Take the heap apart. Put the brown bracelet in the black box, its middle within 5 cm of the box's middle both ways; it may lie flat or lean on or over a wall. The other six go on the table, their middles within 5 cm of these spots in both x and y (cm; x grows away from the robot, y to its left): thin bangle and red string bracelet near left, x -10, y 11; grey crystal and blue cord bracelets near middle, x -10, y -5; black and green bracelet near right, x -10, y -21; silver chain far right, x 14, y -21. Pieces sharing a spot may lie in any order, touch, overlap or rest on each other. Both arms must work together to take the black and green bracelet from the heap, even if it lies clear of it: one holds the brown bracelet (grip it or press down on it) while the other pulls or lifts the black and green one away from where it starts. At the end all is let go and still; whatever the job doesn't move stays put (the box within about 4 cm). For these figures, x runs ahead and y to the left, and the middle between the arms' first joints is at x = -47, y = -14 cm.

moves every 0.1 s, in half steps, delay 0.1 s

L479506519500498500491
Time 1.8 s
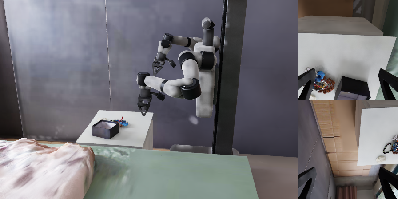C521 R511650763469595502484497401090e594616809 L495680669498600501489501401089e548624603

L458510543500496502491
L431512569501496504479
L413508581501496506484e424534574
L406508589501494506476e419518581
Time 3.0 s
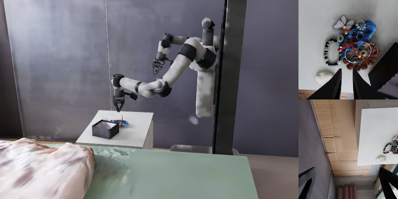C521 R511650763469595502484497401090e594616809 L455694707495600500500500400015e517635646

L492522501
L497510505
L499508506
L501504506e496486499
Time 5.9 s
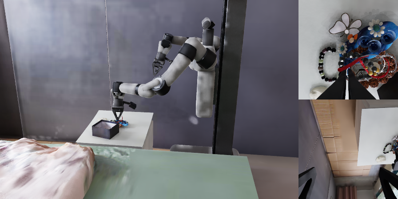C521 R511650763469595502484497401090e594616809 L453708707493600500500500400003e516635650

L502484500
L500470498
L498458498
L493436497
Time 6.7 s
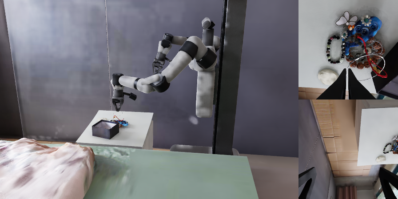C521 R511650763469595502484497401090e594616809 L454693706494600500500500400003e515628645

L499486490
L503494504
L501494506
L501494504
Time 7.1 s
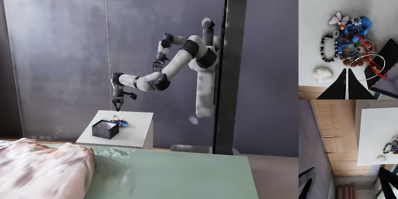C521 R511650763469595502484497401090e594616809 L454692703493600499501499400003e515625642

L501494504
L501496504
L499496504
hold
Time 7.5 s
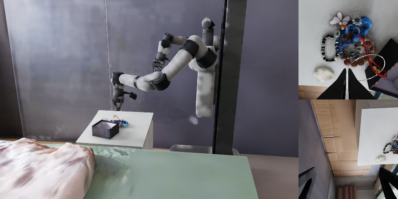C521 R511650763469595502484497401090e594616809 L454691704493600500501500400003e515625642

hold
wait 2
L516500484500496500500
L532500469
L553504436498492500500
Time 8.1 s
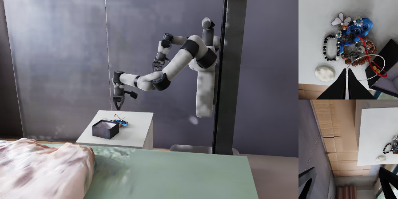C521 R511650763469595502484497401090e594616809 L456690704492600501501501400003e516624639

L568512413498486498500
L574516396497486496500e558460401
L564516388498484498500e561450408
L545518380496484501500
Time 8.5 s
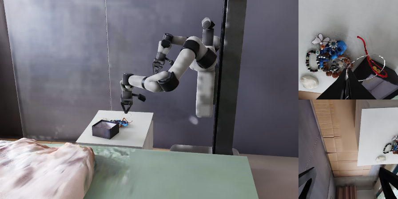C521 R511650763469595502484497401090e594616809 L469691689493600500508501400003e525619622

L531520380498484500500
L522544386498486498500
L519562396496488499500
L511572438496494501500
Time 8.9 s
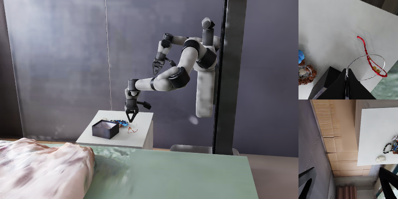C521 R511650763469595502484497401090e594616809 L476696667493600500519501402003e535612610

L506572475
L501554496
L501536504
L498520500
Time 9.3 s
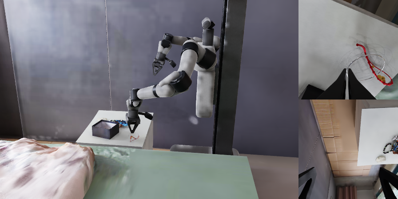C521 R511650763469595502484497401090e594616809 L477708662494600499520500402003e537616610

L498514498
L498510498500500500514
L497506496500500500514
L497502496500500500509
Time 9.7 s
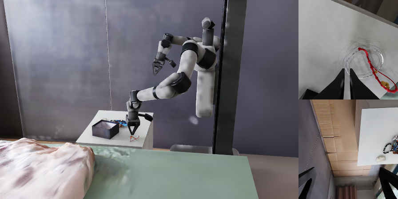C521 R511650763469595502484497401090e594616809 L477710662494600499520500402011e537618610

L497502496
L497502496
hold
hold
hold
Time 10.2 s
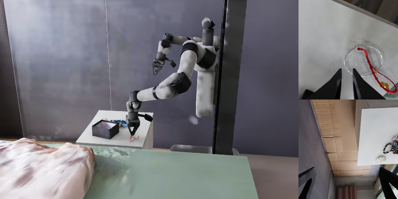C521 R511650763469595502484497401090e594616809 L477711662494600499520500402015e537618610

hold
hold
L502474500
L502448502
L490424518498478500500
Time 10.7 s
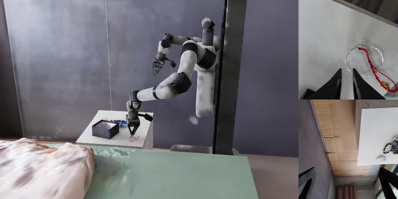C521 R511650763469595502484497401090e594616809 L478709663494600500520501402015e537617610

L475416526498454498500
L468444541500440498500
L464476548499434496500
L468494557503434493500
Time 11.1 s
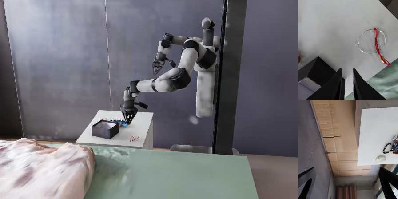C521 R511650763469595502484497401090e594616809 L471696667494600496552500415015e535614611

L470498561505434493500
L468500557503432493500
L466500558503432493500
L465498562503434493500
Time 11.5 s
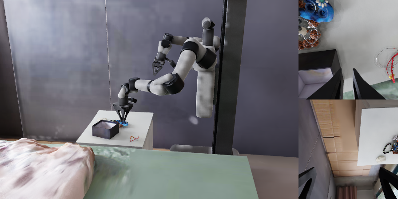C521 R511650763469595502484497401090e594616809 L463696678499600496587499450015e529622619

L462494560503434495500
L461492562503434495500
L459488565504434497500e449496594
L459490565504434497500e451484604
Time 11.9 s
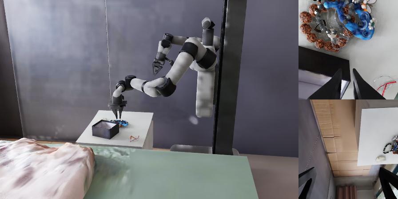C521 R511650763469595502484497401090e594616809 L455697687504600498600496498015e521630635

L457490565502436498505
L472512561504452497505
L483528549504466497500
L494530525502482500500
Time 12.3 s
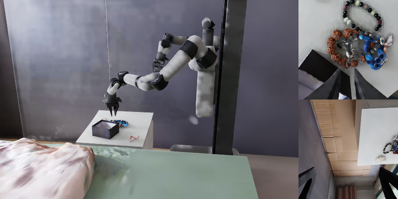C521 R511650763469595502484497401090e594616809 L448697698505600501593495537019e513629654

L505532509502494498500
L507522503e501500504
L500510500e496494503
hold
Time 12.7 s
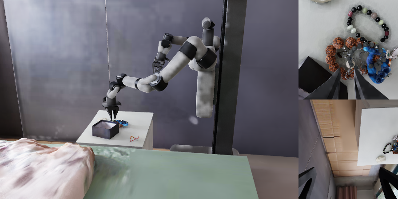C521 R511650763469595502484497401090e594616809 L448703699506600502590494544019e513631659

L498494502
L498496502
L498496502
hold
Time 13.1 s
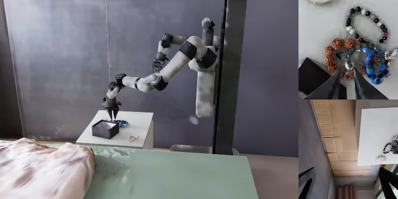C521 R511650763469595502484497401090e594616809 L447703699506600503590494544019e513631659

hold
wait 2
L503514504500504500500
L505528505500508500500
L505534503498506500500
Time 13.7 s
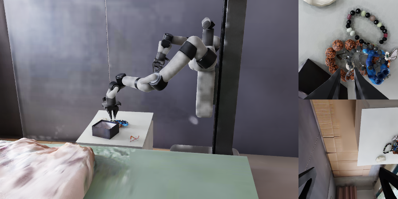C521 R511650763469595502484497401090e594616809 L447703700505600503591494541019e513631659

L506538499
L504532499
L502524502
L500516498
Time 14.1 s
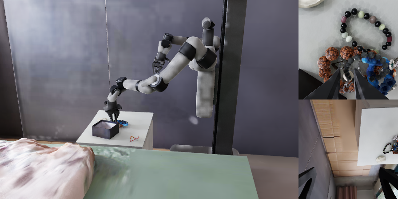C521 R511650763469595502484497401090e594616809 L448710701506600501592494539019e514634661

L497512496
L497508496500498502495
L500504498500498500495
L500502498500498500495
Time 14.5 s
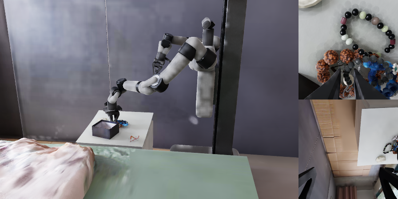C521 R511650763469595502484497401090e594616809 L448712701506600501592494539016e514635662

L498500498502500500495
L498500498500500500495
L500502498500498500495
L502502498500498500495
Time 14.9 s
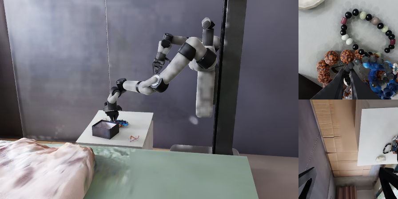C521 R511650763469595502484497401090e594616809 L448711701505600501592495539009e514635662

L500502500500500500495
L502502498500500500495
L500500500500500500508
L502490500
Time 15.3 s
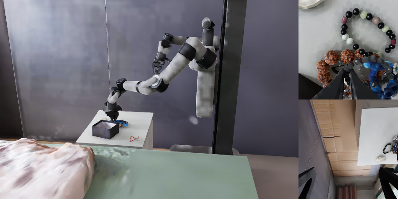C521 R511650763469595502484497401090e594616809 L448712701505600501592495539009e514635662

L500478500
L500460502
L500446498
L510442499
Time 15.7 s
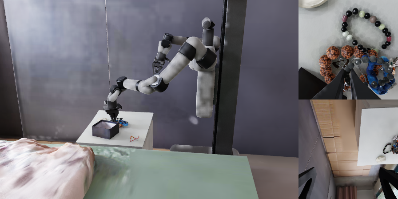C521 R511650763469595502484497401090e594616809 L448707701505600501592495540008e514633660

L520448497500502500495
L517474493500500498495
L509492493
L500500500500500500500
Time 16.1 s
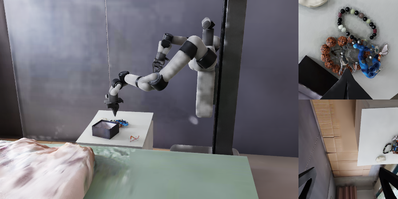C521 R511650763469595502484497401090e594616809 L450699701504600502592496539000e513630656

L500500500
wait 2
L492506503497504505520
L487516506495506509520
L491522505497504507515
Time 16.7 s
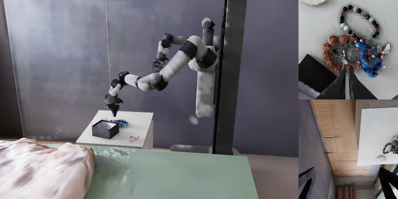C521 R511650763469595502484497401090e594616809 L449700700502600501592498539011e514630656

L501524506
L500518500
L496510499
L496502499
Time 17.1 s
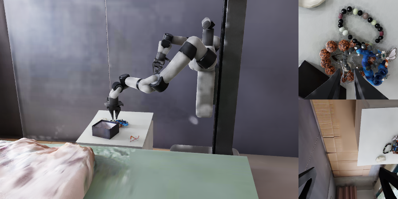C521 R511650763469595502484497401090e594616809 L449704701502600499593499537019e514632657

hold
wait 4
L496518501
L494536501500498502500
L500540502
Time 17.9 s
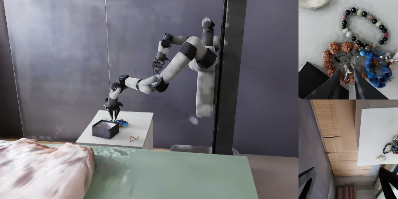C521 R511650763469595502484497401090e594616809 L448706700500600499593500537019e515633658

L507534505
L501518504
L499510504
L500504502500500500495
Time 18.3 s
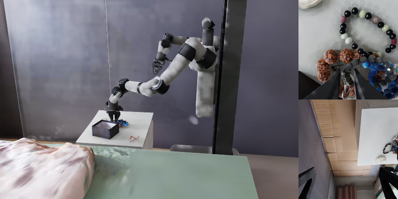C521 R511650763469595502484497401090e594616809 L448712701500600499593500538019e516636660

L500502502500500498495
L500500502500500500494
L500498502500500500495
L498496502500500500495
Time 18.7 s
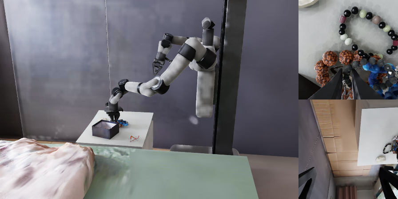C521 R511650763469595502484497401090e594616809 L449713701501600499593500538012e516637661

L498498500500500500495
L500498500500500500495
L500500500500500500495
L500500500500500500507
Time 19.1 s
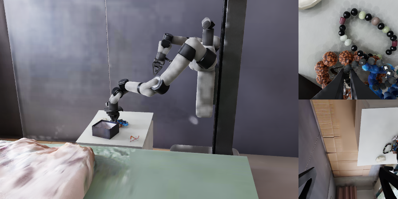C521 R511650763469595502484497401090e594616809 L448712701501600499593500538009e516637661

hold
hold
hold
hold
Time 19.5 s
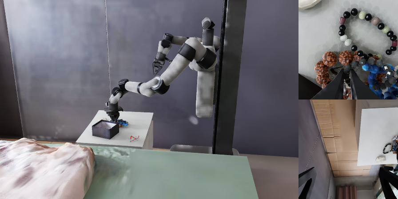C521 R511650763469595502484497401090e594616809 L448712701500600499593500538009e516636661

hold
L500488500
L500478500
L501458504
L500446500
L514448500
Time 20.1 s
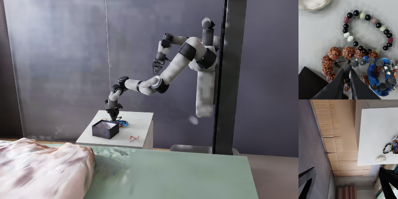C521 R511650763469595502484497401090e594616809 L448707701499600499592501538009e515635659

L526454496
L521478495
L509496495
L506502497
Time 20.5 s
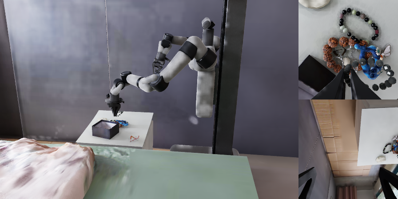C521 R511650763469595502484497401090e594616809 L450699701498600500592502538009e514631655

L506502499
L506504501
L504502501
L504502499
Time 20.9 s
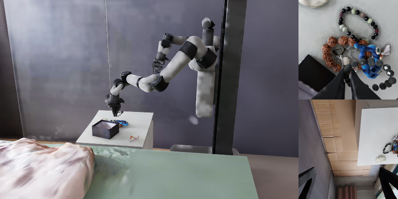C521 R511650763469595502484497401090e594616809 L450699701499600500592501538009e514631654

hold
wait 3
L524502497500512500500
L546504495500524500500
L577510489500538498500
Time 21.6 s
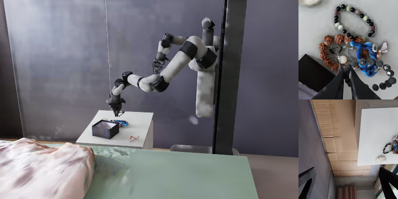C521 R511650763469595502484497401090e594616809 L453699701499600499594501533009e515631651

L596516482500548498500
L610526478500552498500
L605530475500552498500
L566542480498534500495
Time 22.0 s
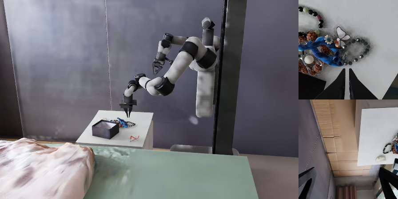C521 R511650763469595502484497401090e594616809 L473701699500600500600500499005e521631636

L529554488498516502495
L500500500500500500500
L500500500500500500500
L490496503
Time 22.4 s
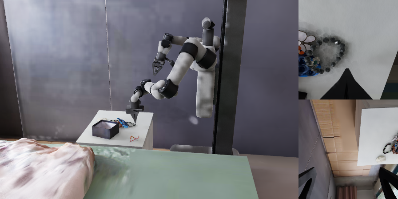C521 R511650763469595502484497401090e594616809 L481707696503600498599497488000e524632631

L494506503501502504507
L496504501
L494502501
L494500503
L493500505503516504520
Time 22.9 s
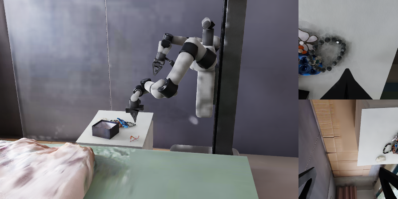C521 R511650763469595502484497401090e594616809 L481707697502600498599497488000e524631631

L491500507502534502520
L487498506501550504513
L482496501499558506500
L486496500499554504500
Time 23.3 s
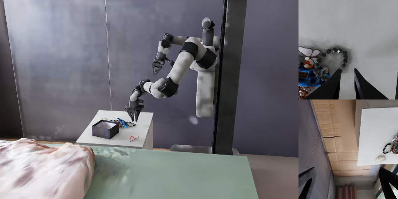C521 R511650763469595502484497401090e594616809 L479707700501600501592500461019e524629630

L490498497498546502500
L492506497498526502500
L493514497498508502500
L497516496
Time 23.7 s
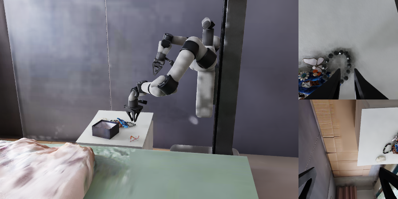C521 R511650763469595502484497401090e594616809 L478708700500600501579500439019e524626628

L498512500
L503508504
L503504504
hold
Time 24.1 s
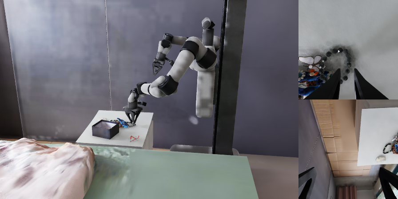C521 R511650763469595502484497401090e594616809 L477709699500600500579500439019e524627629

hold
L503514504
L505526505
L508530503
L506526501
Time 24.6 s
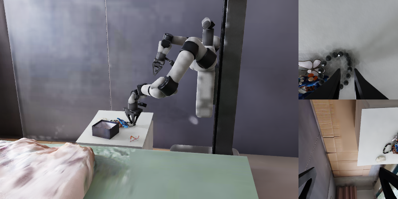C521 R511650763469595502484497401090e594616809 L478712699499600500579501439019e524628629

L500516502
L498510500
L498506500500502500495
L500506500500502500495
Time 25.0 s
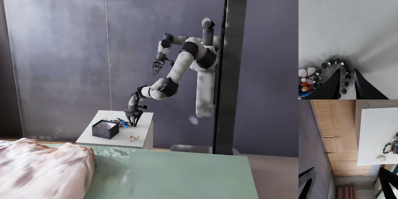C521 R511650763469595502484497401090e594616809 L478715700499600500579500438019e524629630

L498504500500500502494
L498504500500500502494
L500506500500500500495
L504502499500500500495
